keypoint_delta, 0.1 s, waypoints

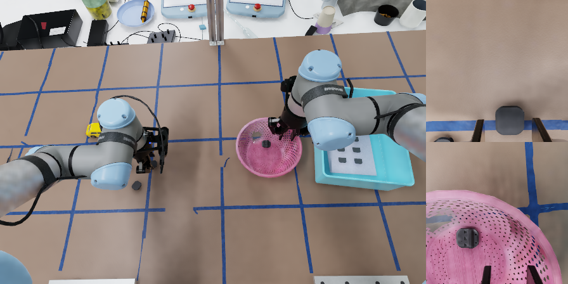R 194 712 345, 0 100 0, 100 0 -9, 34. L -244 778 295, 0 100 0, 2 0 -100, 42. Camera 806, -4 91 42, 100 5 0

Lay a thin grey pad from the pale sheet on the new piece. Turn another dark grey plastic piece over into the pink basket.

R521478494496500500505501500 L497501498504501507503500498
